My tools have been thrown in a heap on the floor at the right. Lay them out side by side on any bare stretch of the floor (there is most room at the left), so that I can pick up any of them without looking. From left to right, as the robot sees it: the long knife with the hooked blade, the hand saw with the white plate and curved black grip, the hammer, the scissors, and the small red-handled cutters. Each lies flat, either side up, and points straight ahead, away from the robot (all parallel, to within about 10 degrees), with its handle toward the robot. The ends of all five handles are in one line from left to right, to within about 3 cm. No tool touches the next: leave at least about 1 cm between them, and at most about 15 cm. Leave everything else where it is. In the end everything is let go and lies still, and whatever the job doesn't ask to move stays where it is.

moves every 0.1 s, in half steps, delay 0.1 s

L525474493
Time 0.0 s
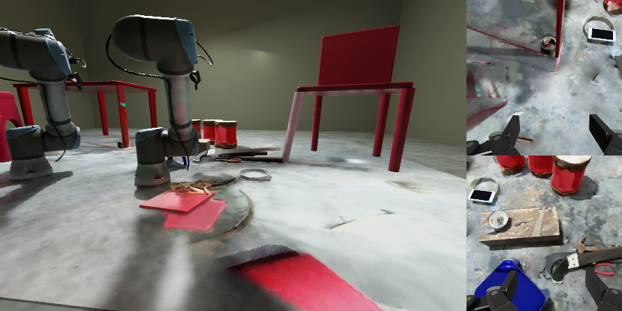C512 R435474562505587549599502486087 L254474584504588548599502488088

L550448484497500499500
L575420473
L580416468496500500500
L584410462496500500500
L580412458494500501500
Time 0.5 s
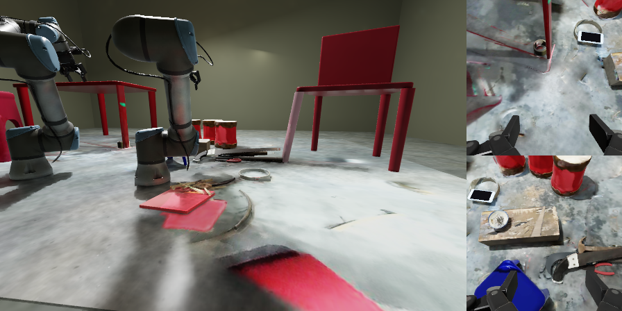C512 R435474562505587549599502486087 L269458578505589546599501488088

L575410448
L571412444496500500500
L566412437496500500500
L563412435
L555412427496500500500
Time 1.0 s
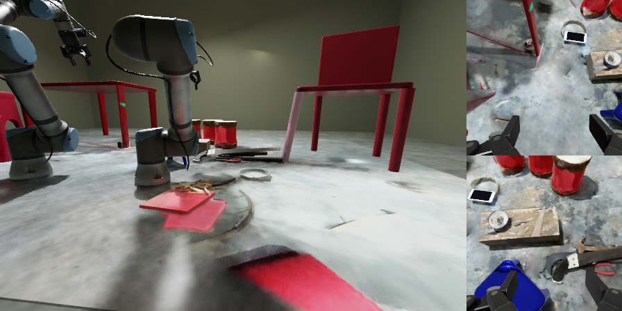C512 R435474562505587549599502486087 L284440566505590543599501488088

L551412422496500500500
L541414416494498501500
L538416413
L526418407496500500500
L521420405496500500500
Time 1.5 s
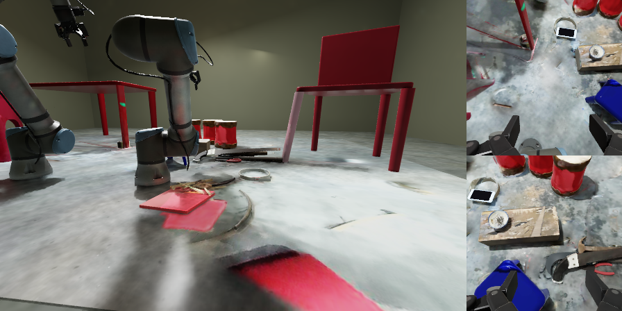C512 R435474562505587549599502486087 L294420548504591540599500489088

L509420404
L504420402496500500500
L498450437
L499480474
hold
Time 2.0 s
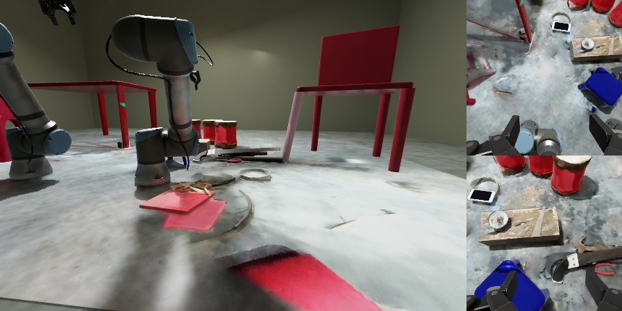C512 R435474562505587549599502486087 L296405528505593537599500488088

hold
hold
R509504500497500499500
R532514503494500496500
R566528505486500493500
R600544503479500492500
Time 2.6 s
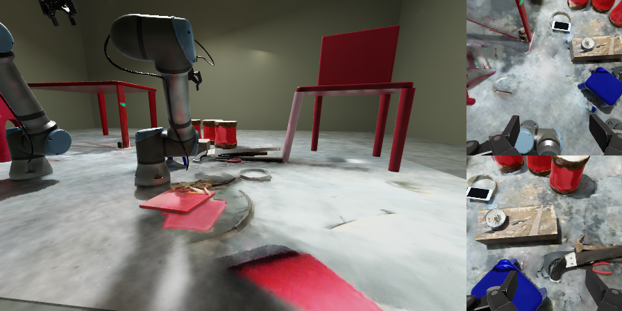C512 R438475562506588547599501486087 L296405529505593537599500488088

R630556496473500493500
R650568483470500496500
R663576468470500501500
R664578450472498506500
R655576439477498508500
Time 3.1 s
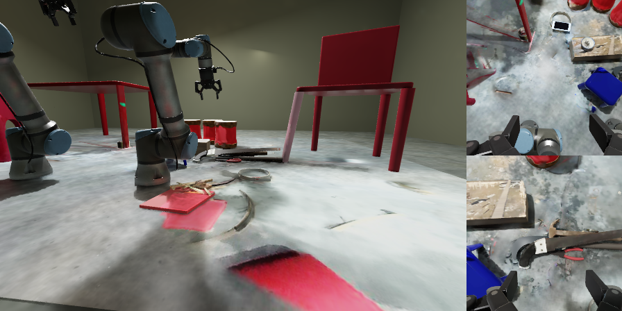C512 R469490559509596527599495487087 L296405529505593537599500488088

R633568436483498510500
R603556442487500510500
R566534462493500508500
R529514481
R506502495
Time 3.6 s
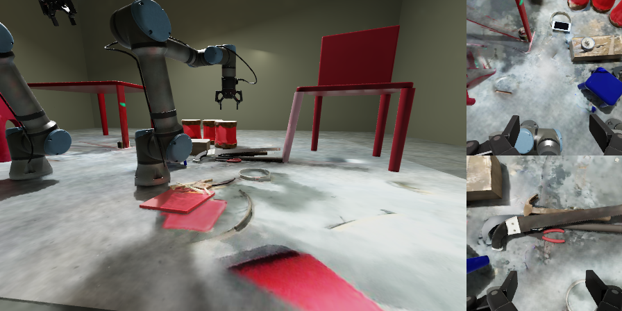C512 R494503547502599515599500488087 L296405529505593537599500488088

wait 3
R501502502502498499500
R500510509501490497500
R495524518503480497500
R491538528503468492500
R487552534505458491500
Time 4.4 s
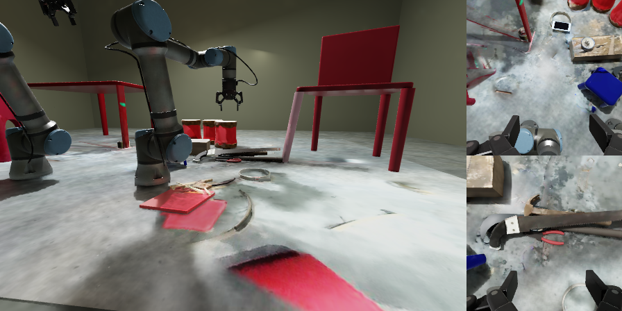C512 R494505549502599517600498496087 L296405529505593537599500488088

R483560540505448487500
R478568543507442486500
R470574546508436483500
R467578543507430481500
R461582540506426480500
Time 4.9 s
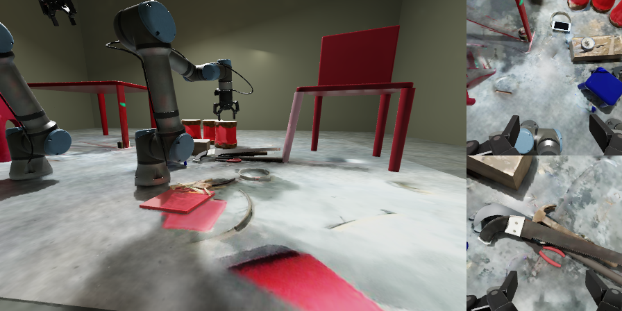C512 R489519558504597524592487538087 L296405529505593537599500488088

R458582534507426477500
R453580532506426475500
R452576526506426475500
R450574520506426475500
R450570511506430475500
